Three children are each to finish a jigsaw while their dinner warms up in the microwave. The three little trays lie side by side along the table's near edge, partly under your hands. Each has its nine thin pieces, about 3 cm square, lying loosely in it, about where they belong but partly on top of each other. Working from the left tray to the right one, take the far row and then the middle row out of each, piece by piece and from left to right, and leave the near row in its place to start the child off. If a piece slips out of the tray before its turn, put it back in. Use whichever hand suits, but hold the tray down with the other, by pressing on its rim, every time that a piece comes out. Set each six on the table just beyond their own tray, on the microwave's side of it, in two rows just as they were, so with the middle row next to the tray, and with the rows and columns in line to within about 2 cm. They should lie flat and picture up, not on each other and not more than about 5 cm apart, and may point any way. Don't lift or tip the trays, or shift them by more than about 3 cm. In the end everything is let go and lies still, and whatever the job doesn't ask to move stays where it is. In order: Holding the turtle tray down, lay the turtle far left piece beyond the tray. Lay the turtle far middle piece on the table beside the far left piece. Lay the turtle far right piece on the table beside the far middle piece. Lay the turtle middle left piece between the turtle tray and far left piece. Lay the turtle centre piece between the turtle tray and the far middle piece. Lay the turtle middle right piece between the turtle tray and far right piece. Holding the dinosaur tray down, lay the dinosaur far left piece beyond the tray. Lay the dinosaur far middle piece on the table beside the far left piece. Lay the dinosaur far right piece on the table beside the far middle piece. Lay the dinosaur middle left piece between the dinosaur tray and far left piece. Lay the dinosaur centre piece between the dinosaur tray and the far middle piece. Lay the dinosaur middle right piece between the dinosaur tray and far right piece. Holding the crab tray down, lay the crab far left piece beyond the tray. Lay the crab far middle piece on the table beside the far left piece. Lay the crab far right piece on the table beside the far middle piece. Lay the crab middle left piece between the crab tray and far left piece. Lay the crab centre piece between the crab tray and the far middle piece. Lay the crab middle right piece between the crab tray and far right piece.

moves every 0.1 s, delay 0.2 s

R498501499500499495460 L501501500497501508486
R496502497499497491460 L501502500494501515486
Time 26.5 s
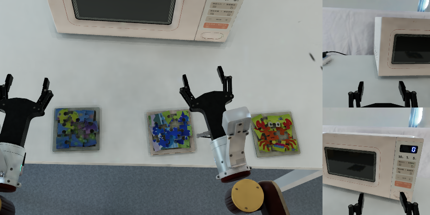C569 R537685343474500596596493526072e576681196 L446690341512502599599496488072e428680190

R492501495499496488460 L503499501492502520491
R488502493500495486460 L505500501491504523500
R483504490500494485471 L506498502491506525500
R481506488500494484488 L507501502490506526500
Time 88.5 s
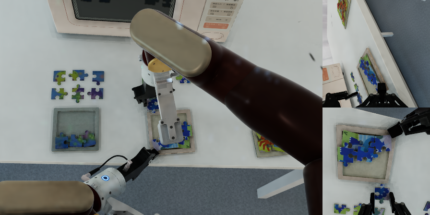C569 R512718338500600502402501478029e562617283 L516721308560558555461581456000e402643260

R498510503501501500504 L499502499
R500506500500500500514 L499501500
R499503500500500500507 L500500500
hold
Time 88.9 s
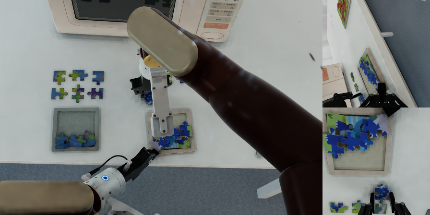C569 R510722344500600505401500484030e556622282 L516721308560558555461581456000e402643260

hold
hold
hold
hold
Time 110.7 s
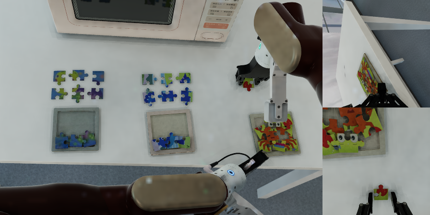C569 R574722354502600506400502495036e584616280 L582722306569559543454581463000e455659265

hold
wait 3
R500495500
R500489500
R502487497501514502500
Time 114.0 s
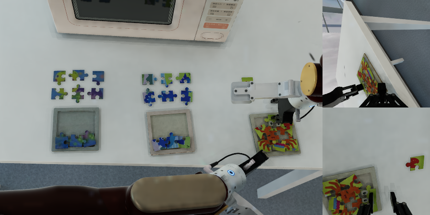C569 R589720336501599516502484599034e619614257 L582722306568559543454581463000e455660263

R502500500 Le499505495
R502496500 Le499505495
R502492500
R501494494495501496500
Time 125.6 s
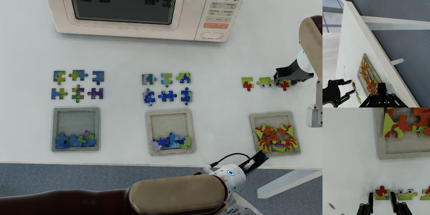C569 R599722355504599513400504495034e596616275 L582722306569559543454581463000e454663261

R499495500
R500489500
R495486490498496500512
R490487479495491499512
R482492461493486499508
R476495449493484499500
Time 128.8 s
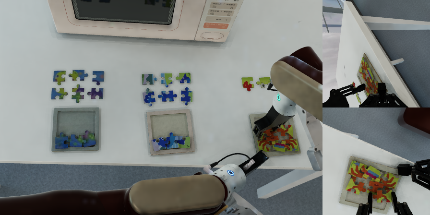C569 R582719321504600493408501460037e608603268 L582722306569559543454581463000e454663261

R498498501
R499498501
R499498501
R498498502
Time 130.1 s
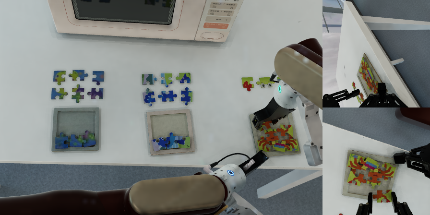C569 R580716325502600496405501468037e606602268 L582722306569559543454581463000e454663261

R492511536503515500500 L499502500
R494515528503513500500 L499502500
R499515513502508500500 L499502500
R501511503 L499502500
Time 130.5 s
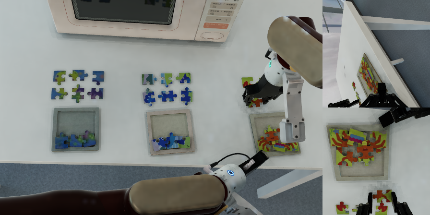C569 R577718340500600500400500490037e598607274 L582722306569559543454581463000e454663261

R502507498499500500514
R502504499499500500508 L499501501
R501502500
hold
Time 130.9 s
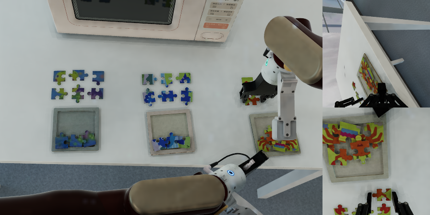C569 R577722342500600501400501494043e595610276 L582722306569559543454581463000e454663261

hold
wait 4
R500494500
R500489500
R505485490499499499491
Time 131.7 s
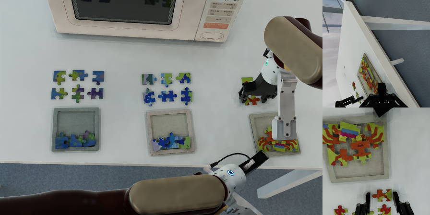C569 R577722342500600501400501495045e595610276 L582722306569559543454581463000e454663261

R511485480498497498491
R518490466497496498494
R522495457496496498500
R520504461496496498500
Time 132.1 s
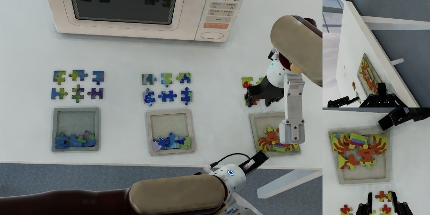C569 R579717336502600499400502492037e600606273 L582722306569559543454581463000e454663261

R515509471497496498500e520505487
R507506484498498499500e511507492
R500503493
hold
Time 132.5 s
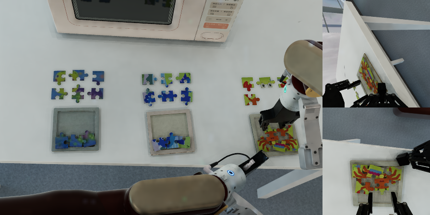C569 R586719322505600494401504486037e609604267 L582722306569559543454581463000e454663261

hold
hold
R500504499 L499502500
R500507499 L499502500
R500507499 L499502500
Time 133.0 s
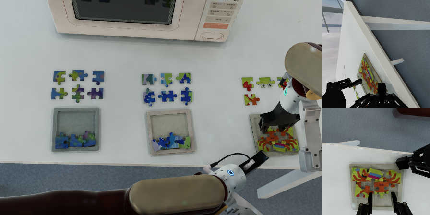C569 R586719321505600493401504486037e610605266 L582722306569559543454581463000e454663261

R500506501 L499502500
R500504501 L499502500
R500502501 L499502500
L499502500
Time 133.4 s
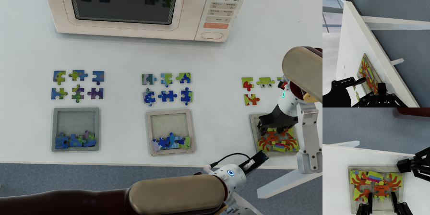C569 R586722321505600493401504486037e609606267 L582722306569559543454581463000e454663261

R500502500 L499502500
R500502500500500500486 L499502500
R500502500500500500486 L499502500
R499502499500500500491 L499502500
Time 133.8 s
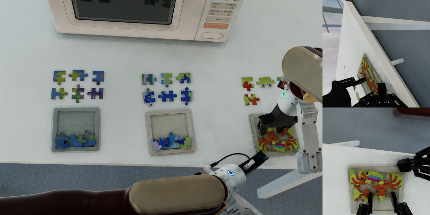C569 R586722321505600494401504486034e609606267 L582722306569559543454581463000e454663261

R499501499499500500495 L499502500
R499497498499500500495 L499502500
R500494498500500500495 L499502500
R501487503501501501505
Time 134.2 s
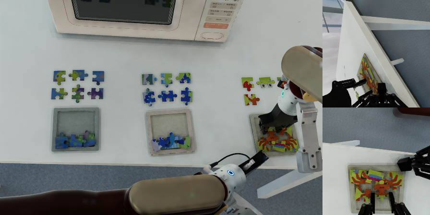C569 R586722321505600493401504486028e609606267 L582722306569559543454581463000e454663261

R502480510502502501500 L499501501
R502485509
R501493506
R501498502
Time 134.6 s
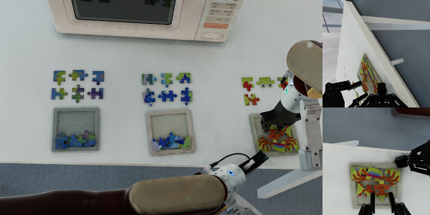C569 R586718322504600494401503488028e610604266 L582722306569559543454581463000e454663261

R501498502
R501498501
R502498502
R501498501
hold
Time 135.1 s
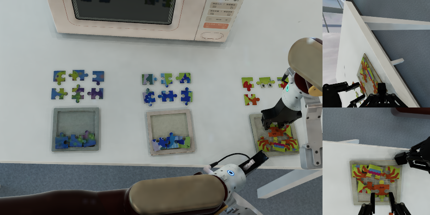C569 R586717323504600494401503488028e610604266 L582722306569559543454581463000e454663261

hold
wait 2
R500501512501501501500 L499502500
R500501524503502501500 L499502500
R501504538503503501500 L498502500
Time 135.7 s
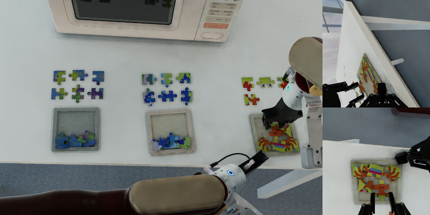C569 R586717324504600495401503488028e609604267 L582722306569559543454581463000e454663261

R501506547503504502500 L499502500
R501510542503504501500 L499502500
R501513531503504501500 L499502500
R501513515 L499502500
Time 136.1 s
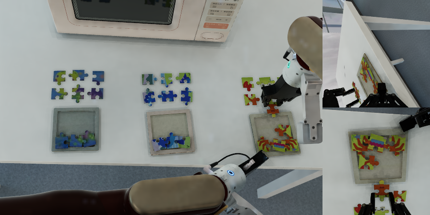C569 R587718340501600500400501492028e602609272 L582722306569559543454581463000e454663261

R502511503 L499502500
R500507499499500500514
R499503500500500500507e494498503 L499501501
Re496497502
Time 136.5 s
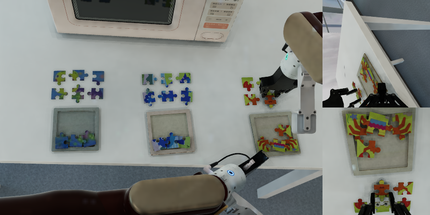C569 R587722345501600502400501495029e596614275 L582722306569559543454581463000e454663261

R502500500
hold
hold
hold
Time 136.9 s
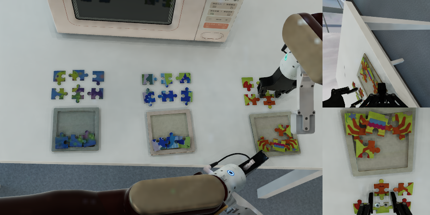C569 R587722346501600502400501495035e595613276 L582722306569559543454581463000e454663261

hold
R500495499
R500489499
R505486488499502499512
R509485477499504498512
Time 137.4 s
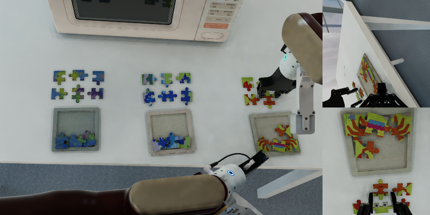C569 R587721345501600501400501495035e596612275 L582722306569559543454581463000e454663261

R514491460498505498508
R516495449498506498500
R514503454498505498500
R509508465498504499500e525503480
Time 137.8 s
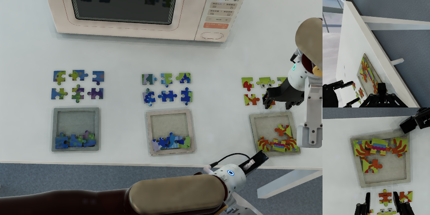C569 R591717333503600499400503502046e606606269 L582722306569559543454581463000e454663261

R504506481e514507488
R500503493
hold
hold
